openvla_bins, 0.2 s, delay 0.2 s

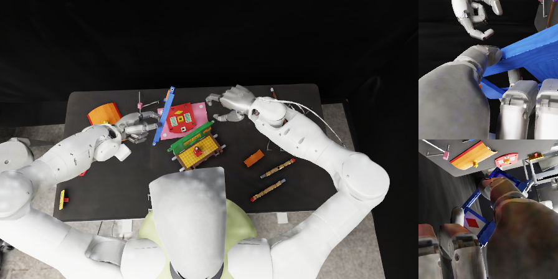R 16 -107 1015, -59 18 78, 39 91 9, 34, tips -43 -71 201, -39 -112 199, -20 -74 103, 1 -77 96, 20 -84 87. L -170 -58 998, 99 6 13, -10 -41 91, 17, tips -42 80 196, -41 106 197, -20 74 102, 0 76 96, 18 82 86. Camera 1217, 1 -33 -94

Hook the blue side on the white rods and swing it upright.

123 129 126 133 131 123 98 128 128 128 128 128 128 128 128 128 128 128 128 128 128 128 128 128 128 128 128 128 0 128 128 128 128 128 128 128 128 128 128 128 128 128 128 128
